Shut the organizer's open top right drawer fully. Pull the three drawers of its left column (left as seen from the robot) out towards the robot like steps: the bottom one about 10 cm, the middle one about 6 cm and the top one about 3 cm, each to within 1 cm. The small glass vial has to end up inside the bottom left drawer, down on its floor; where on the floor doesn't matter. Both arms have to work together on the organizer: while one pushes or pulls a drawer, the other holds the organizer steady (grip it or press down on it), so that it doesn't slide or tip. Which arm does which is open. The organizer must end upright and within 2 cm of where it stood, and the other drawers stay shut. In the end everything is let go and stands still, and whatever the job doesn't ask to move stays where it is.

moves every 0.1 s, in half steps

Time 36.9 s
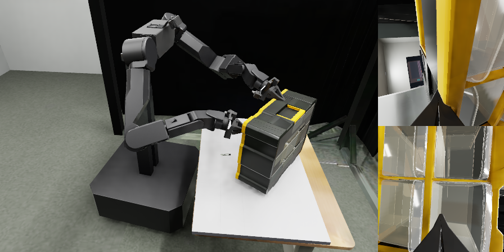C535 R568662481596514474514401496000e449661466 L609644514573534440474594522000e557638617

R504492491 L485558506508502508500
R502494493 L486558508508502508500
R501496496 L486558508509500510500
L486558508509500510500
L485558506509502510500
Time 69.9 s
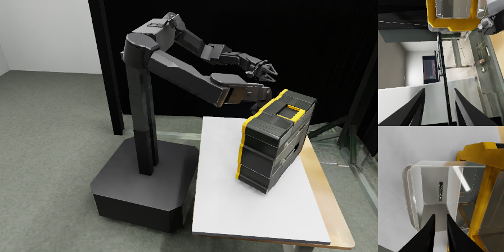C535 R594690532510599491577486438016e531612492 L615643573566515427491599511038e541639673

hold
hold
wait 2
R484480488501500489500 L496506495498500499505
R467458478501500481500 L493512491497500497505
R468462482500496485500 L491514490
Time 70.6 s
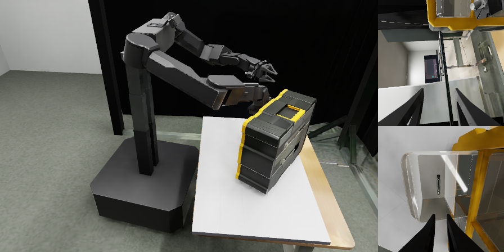C535 R591686527517598491574481435016e528610484 L615644573567513427493599511041e540640673

R466460491500494485500 L488514487496500499506
R462458492499494480500 L487512483495500497505
R463466496501492487500 L487518483
R464470481501494487495 L485514477496502499505
R462464477500496479495 L484510473493500498505
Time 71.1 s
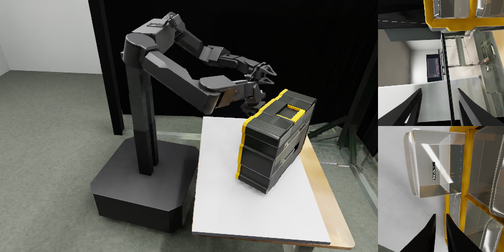C535 R583678522530595490571471436012e519607472 L614646573569509428496600508048e539642673

R462472484500494485500 L482514474
R461474478501496487500e461482457 L482518474496502499505
R460468474499496482500e454482455 L484512473495502497505
R461474478498494486500 L484514473
R457482473499496488495 L483516476496502499506
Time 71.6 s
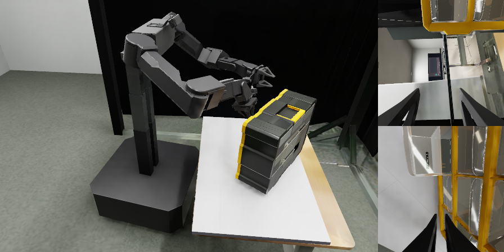C535 R575669515544590491567461437009e507604459 L612648571570506429498600506053e537645671

R457474473499496482495 L481514470493502496505
R459484478499496488500 L481518470
R462480475499498488500 L478528465496500501506
R466468474498496480500 L474528459495498497506
R459456466499496475496 L459540441491502498508
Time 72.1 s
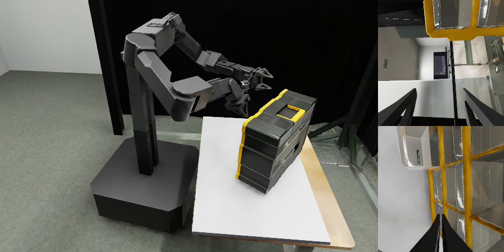C535 R568661507558581491560450438001e495601451 L609649567572498430504600501062e536650668

R464452460499498475500 L453548436491502498506
R473448468499496475500 L454548432491500498508
R479440470499496473500 L454546430491500498506
R487434468498498471500 L454546430491500498508
R487434466500498471505 L454546432493498498506
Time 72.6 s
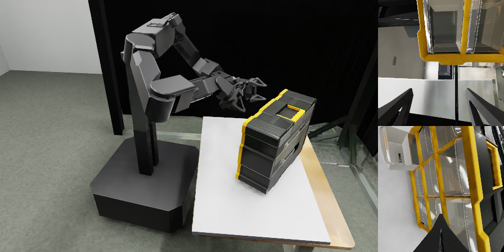C535 R563647498575565492548437439000e479597443 L599657555573488433511599494072e531660657

R495444466499498473500e439496482 L459544428493498496508
R502450462497498476500e446500486 L463540425491500496506
R517470462500498479500 L476540420491500498508
R521492457500500484500 L484536419493498498506
R538504450499504488500 L498532426496498499505
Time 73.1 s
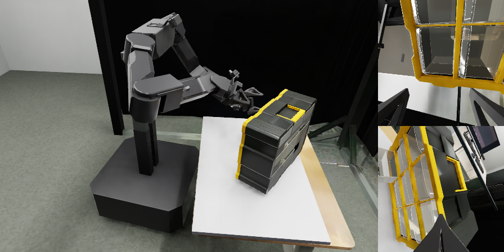C535 R566634490588547495535428440000e469595440 L594663541574479436517598488082e529667643

R545512446498506492500 L507522436496500499500
R541518453498506494500 L511516449
R536520465 L515502458
R530522473498502499500 L511494464
R530518481 L507494467
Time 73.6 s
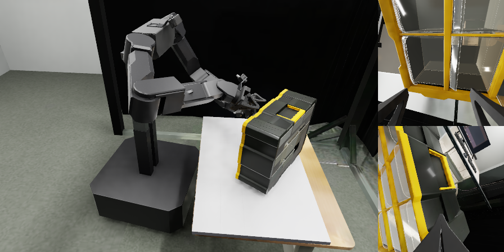C535 R573634481591541492529426440000e469595440 L598667534575479438517598487083e530668634

R526520489 L506496469
R523518494500502500500 L504494470
R523516492 L505492472
R521518494500500500500 L503490472
R523518492 L503490474
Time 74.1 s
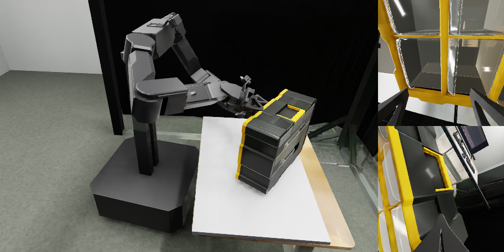C535 R576634479591540492527425440000e471596441 L599668532575479438517598488083e531668632

R519520495 L503490474
R514518498 L500490477
R509518504 L498490478
R507516504 L497490480
R507518502 L497490480
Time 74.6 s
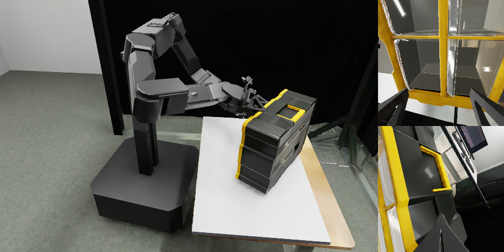C535 R578635478591540491527425440000e471596441 L600668532575479438517598488083e531667631

R507516504 L497488480
R505514503 L497490480
R504508501 L498490484
R502506499 L497498490
L497504497
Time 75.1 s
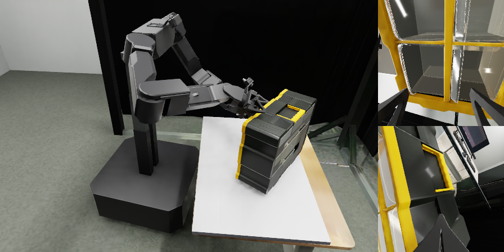C535 R578636478591541491528425439000e472597441 L600666530575478437518597486083e532667629

L498504499
hold
hold
R502514501499498498500
R505528503
R500546500
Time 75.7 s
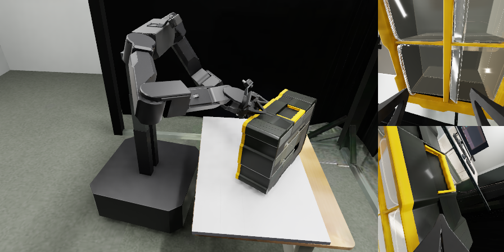C535 R579639479592539493527425440000e473598441 L600666529575478437517598487083e532667629

R498546499
R497536497
R498532501
R498528501
R494534502
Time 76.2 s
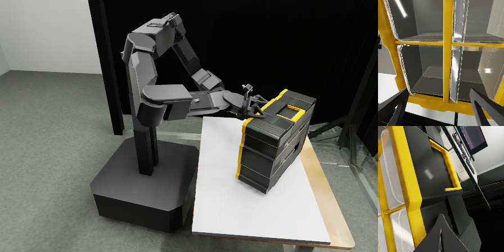C535 R580643479592537492525424440000e474601442 L600666529575478437517598487083e532667629

R490542503
R489548505500498506500
R487552504500498508500
R482556503499500513500
R480556504499502513500
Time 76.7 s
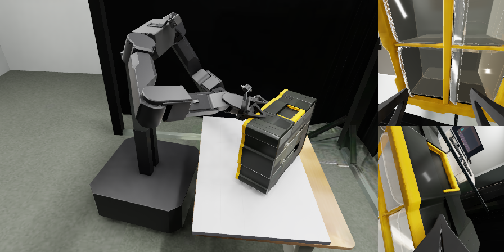C535 R580642479594533493522423440000e474602442 L599666529574478437517598486083e532667629

R480556504499500513500
R478556504500500515500
R480554504500500515500
R480552504500500515500
R480552504500498515500
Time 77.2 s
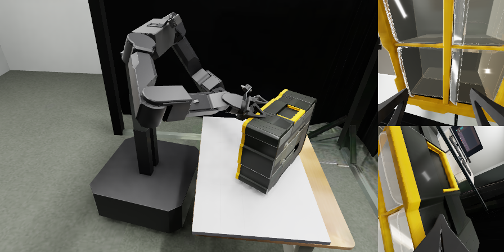C535 R580642479594533492522423440000e474602442 L599666529574478437517598486083e532667629

R481550505499498513500
R480550504499500513500
R480548504499500513500
R481550505501498512500
R481548505501498512500
R480550504499500513500
R480550504499500513500
R480550504501498512500 L506500498
R481552505502498514500 L512500497
